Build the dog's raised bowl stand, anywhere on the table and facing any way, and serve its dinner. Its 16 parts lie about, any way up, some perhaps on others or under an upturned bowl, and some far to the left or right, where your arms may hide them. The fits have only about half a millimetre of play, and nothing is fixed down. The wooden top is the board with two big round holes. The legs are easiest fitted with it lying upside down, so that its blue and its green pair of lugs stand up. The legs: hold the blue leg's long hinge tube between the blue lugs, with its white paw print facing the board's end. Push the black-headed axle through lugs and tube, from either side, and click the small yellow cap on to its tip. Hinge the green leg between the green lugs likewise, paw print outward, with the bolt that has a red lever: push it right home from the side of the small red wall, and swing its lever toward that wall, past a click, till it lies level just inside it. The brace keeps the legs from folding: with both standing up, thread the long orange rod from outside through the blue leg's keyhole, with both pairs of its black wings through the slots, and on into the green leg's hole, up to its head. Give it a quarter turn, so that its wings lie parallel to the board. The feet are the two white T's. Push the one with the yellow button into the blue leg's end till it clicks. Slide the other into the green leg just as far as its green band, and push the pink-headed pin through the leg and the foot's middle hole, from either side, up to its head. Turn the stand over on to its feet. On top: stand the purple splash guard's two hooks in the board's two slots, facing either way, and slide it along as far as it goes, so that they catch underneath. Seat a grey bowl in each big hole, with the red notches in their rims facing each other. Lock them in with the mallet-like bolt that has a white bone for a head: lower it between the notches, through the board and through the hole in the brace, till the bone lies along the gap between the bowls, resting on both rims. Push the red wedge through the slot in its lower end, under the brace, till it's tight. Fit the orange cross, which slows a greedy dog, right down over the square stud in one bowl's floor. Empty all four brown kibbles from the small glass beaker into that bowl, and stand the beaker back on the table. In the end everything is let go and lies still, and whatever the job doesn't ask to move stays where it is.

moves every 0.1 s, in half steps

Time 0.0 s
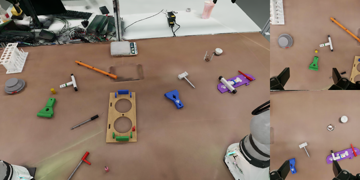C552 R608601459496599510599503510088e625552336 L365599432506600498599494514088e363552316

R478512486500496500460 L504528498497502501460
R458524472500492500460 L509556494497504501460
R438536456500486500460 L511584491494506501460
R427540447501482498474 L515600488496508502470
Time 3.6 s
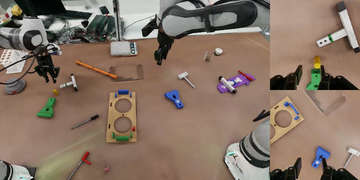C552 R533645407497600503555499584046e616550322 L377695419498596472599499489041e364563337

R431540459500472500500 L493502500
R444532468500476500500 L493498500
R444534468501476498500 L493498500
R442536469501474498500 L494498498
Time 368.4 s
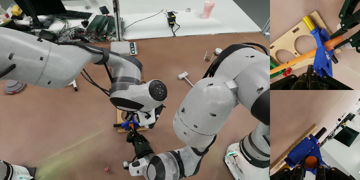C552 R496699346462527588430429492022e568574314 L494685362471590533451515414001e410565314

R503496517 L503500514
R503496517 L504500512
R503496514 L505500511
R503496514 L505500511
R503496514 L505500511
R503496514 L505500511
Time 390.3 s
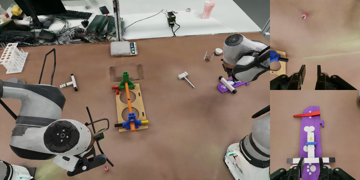C552 R647693423544588519539500408034e629550332 L454673318491593535405502468028e359548277

L529506438487534498500
L535508429487536498500
L542512425487538498500
L540512428486534500500
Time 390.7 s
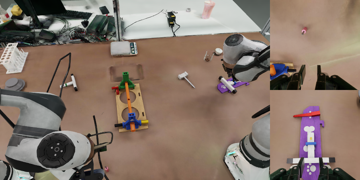C552 R647693423544588519539500408034e629550332 L458673310496594534402502483028e358548277

L544524426486534500500
L546532430484530502500
L549538434484528502500
L544540440486524503500
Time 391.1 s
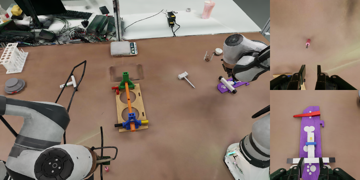C552 R647693423544588519539500408034e629550332 L463675301500595532400501497028e361547278

L536532457486518503500
L525534476489512502500
L518532491492508502500
L514532497493508500500
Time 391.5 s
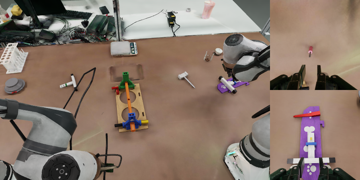C552 R647693423544588519539500408034e629550332 L466679296501596528400500503028e367547280

L512530503494506498500
L513530506494506498500
L511530509496504499500
L509530511
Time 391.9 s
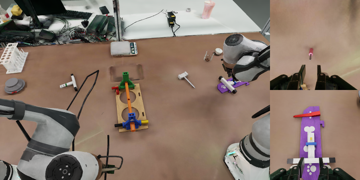C552 R647693423544588519539500408034e629550332 L466682296501596528400499505028e370547281

L509528511
L509522508
L510518507
L509512504
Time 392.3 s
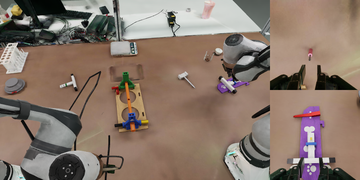C552 R647693423544588519539500408034e629550332 L466684297500596527400498506028e372547282

L509510504
L509508504
L509508504
L507510504
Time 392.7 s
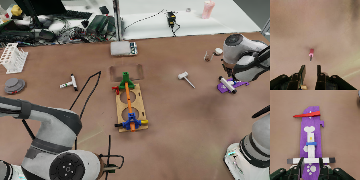C552 R647693423544588519539500408034e629550332 L467685297501596527400499506028e372547282

L503508502
L500506500
hold
hold
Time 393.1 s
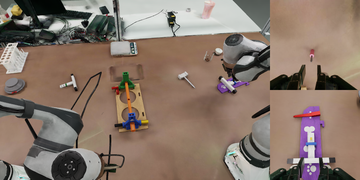C552 R647693423544588519539500408034e629550332 L467686297501597526400500505028e373547283

hold
hold
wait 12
R510522507 L500520507500504500500
R520542513501500498500 L501544513
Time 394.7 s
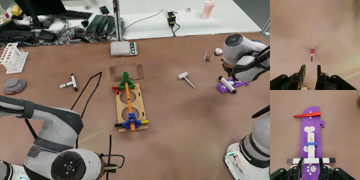C552 R647694423544587519540500408034e629551333 L468686298502596527400500507028e374547283

R528560519 L503564517500506500500
R532570521 L502576511
R529570522503504502500 L503578502
R526562519502504504500 L505572496493500503500
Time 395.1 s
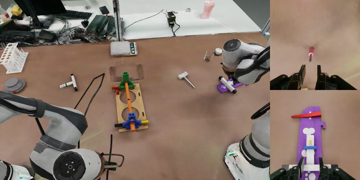C552 R651701425546586520540499408034e627553341 L467693302503596529401500510028e379548286

R519552518504504505500 L506562494494498501500
R514540514504504505500 L509550494
R512530510504504505500 L511540495
R511526509503502507500 L512536496
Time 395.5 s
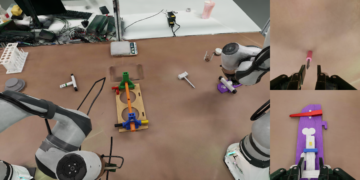C552 R653706426547586520540499408034e626556347 L467698302503596528401500511028e384549289

R510524507503502507500 L514534497
R510522507503502507500 L514532497494496501500
R509522504503504507500 L512532496494496501500
R507520504503504507500 L511530498494496501500
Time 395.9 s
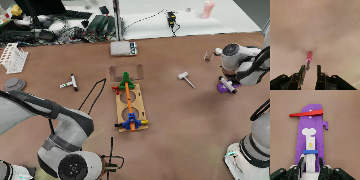C552 R654707427547586520540499408034e626557349 L467700302503596528401500511028e386549290

R507520504503504507500 L511528498
R507518504503504507500 L511528498
R505516503503504507500 L512526496
R505514503503502507500 L512524496
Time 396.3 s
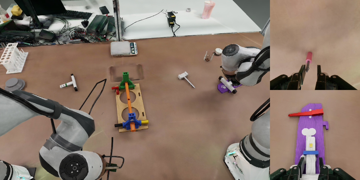C552 R654709427547586520540499408034e626557351 L467701303503596528401500511028e387550291

R503512502503502507500 L512522493
R503510502503502507500 L511520495
R503510499503504507500 L511520495
R504508501 L511520495
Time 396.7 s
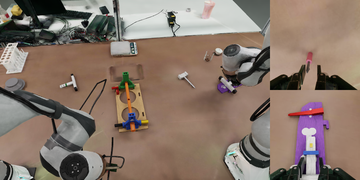C552 R655709427545587520539501408034e626558351 L467701303503596528401500510028e388550292

R503506499 L511518495
L508514496
L505508496
hold
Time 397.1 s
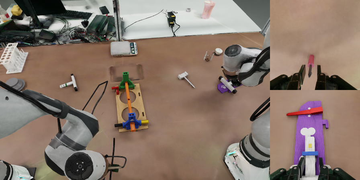C552 R655710427544587520539501408034e626558352 L468704302502597526400500509028e391551294

hold
L498494499
L498494499
L497494501
L497494501
L497494501
L497494501
L496494502
L496494502
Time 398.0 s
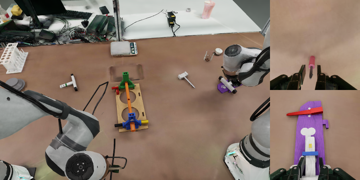C552 R655710427544587520539502408034e626558352 L469704302502597525400500509028e392551294

L496494502
L495496504
L493498503
L492500502
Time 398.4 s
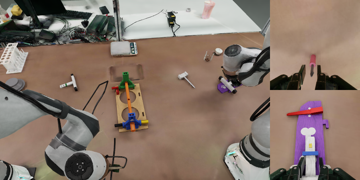C552 R655710427544587520539502408034e626558352 L469703302503597526400501509028e391551293

L493502500
L493502500
hold
hold
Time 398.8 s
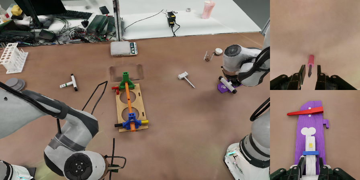C552 R655710427544587520539502408034e626558352 L468704302502597526400500509028e391551293

hold
hold
R500498500501500498466 L500498500500500500472
R500498500501500498466 L500500500500500500472
